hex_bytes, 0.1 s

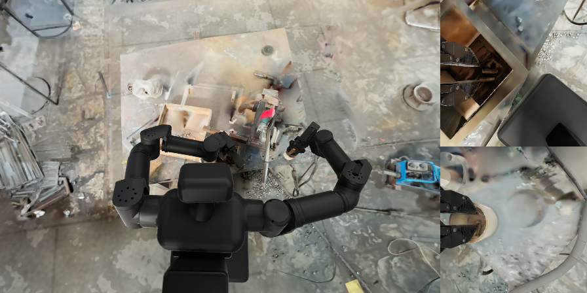R 441 1196 347, 1 100 0, 75 -1 -66, 17. L 54 1171 313, 5 100 -2, -79 3 -62, 26. Camera 1254, 1 95 30, 100 -1 0

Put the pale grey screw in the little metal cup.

8028047C3800800800D7F800808753800800800C2F
